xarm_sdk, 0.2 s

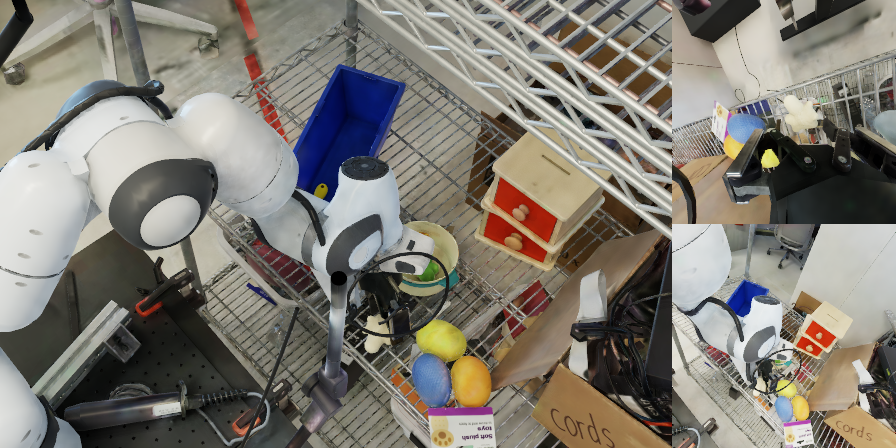R 572 -119 30, -6 -28 -96, 22 93 -29, 74. Camera 84 -610 1439, 33 42 -85, 79 -61 0
arm.set_servo_cartesian([571.8, -118.8, 29.8, -163.3, 0.3, 166.5])
arm.set_gripper_position(716)

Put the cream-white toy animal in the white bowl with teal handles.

arm.set_servo_cartesian([569.7, -114.9, 63.1, -171.2, 0.1, 166.0])
arm.set_gripper_position(720)
